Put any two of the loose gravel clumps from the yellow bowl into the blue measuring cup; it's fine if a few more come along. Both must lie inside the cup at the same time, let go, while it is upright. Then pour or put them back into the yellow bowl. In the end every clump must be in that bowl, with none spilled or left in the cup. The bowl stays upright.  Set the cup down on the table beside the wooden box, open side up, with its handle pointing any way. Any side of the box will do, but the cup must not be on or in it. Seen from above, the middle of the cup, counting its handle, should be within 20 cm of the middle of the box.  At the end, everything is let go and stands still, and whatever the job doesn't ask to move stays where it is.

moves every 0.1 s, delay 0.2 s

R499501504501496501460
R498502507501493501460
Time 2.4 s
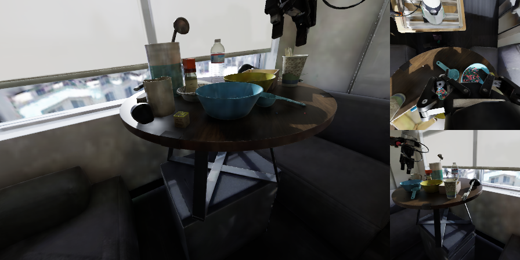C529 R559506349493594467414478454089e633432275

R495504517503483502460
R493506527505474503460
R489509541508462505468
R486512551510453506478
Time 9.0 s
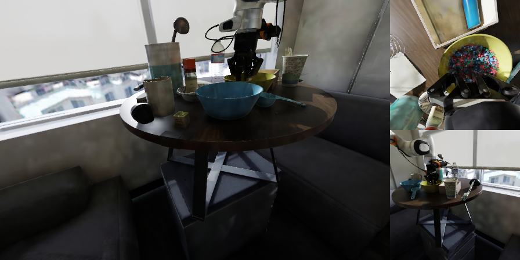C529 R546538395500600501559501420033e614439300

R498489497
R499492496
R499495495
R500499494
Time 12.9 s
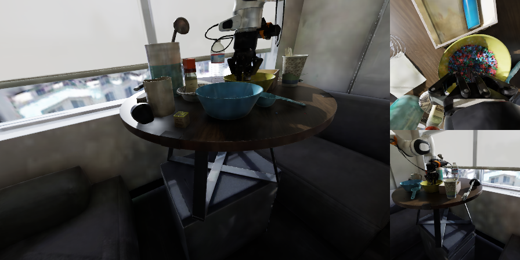C529 R546534396500600501559501419026e614439300

R498469491
R498480491
R498486492
R499488492
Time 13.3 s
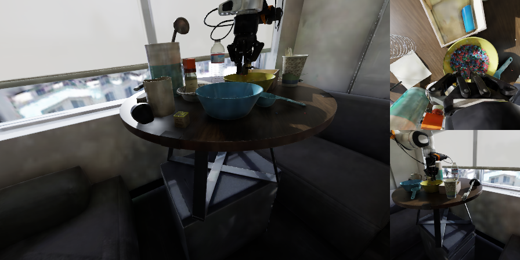C529 R545526396499600501559502420026e615438299

R499488492
R498488492
R498489494
R499491496
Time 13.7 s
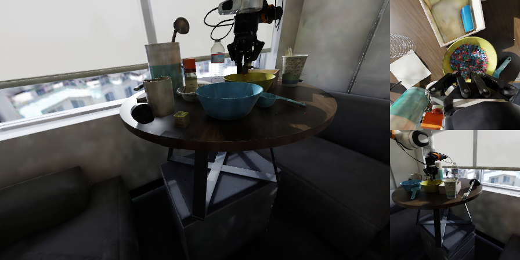C529 R545525395500600500559500419026e615438298

R500494497
R501498498
hold
R500502500
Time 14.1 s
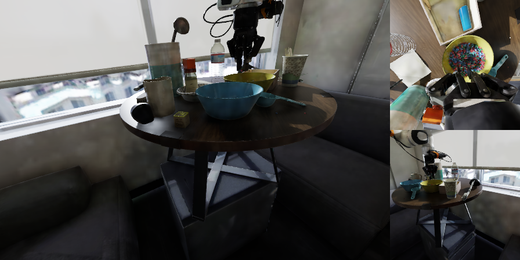C529 R545522394500600500559500419026e615438298

R500502500
R500502500
R500502500
R500502500
R500502500
R500502500
R500502500
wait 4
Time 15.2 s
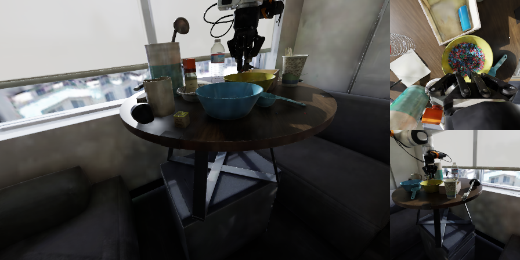C529 R545523393500600499558500419026e616438297

hold
R500500498500502502490
R501500495499505504490
R504500486498511509490
R508498479498515513490
R514496467498522519490
R518494458497528523490
R521494452497530525490
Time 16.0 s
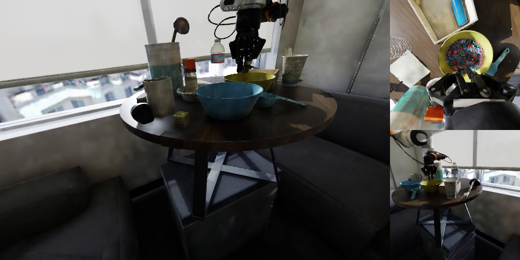C529 R545524389490599496547502412026e620436293

R523495449497531525490
R522500446497532526490
R521506444497532526490
R519511448498529523490
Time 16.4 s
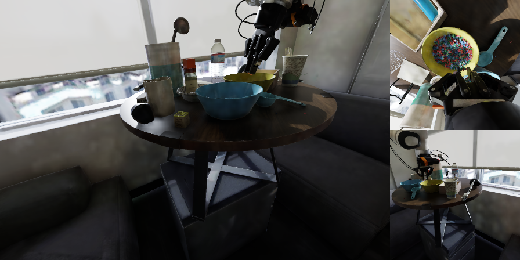C529 R548523377464593498517504402026e631433279

R517514453498526520490
R513510463499520515490
R509506473500514511490
R507506481500508506490
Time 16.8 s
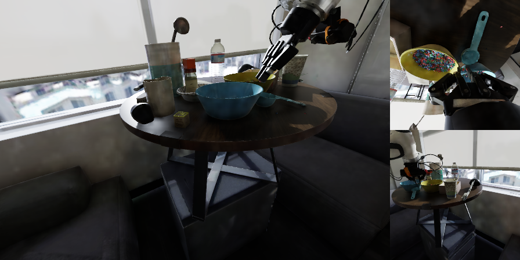C529 R552527365445583507488501401026e643434265

R504502491501504504490
R501497498502503503490
R500494501502502502490
R499494502
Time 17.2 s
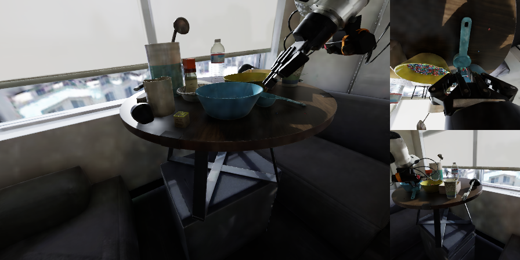C529 R554530360442581509482498402026e648435260

R499494501
R499495501
R500496500
hold
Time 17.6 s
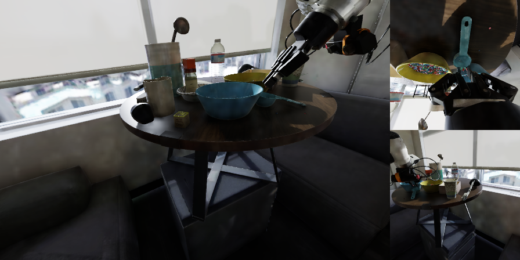C529 R553528360441580511481500402026e648436259

hold
hold
hold
hold
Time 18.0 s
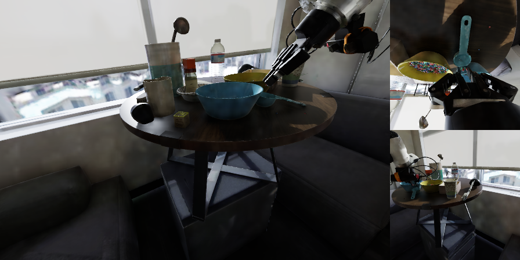C529 R554528360441580511481500402026e649436258

hold
R499503500
R498506500
R497511500
R496515501
R496517502
R496518504
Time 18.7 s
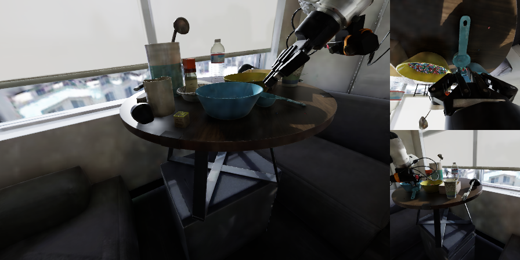C529 R553529359441580512480500402026e649436259

R497515505
R497513505
R498509505
R498506505
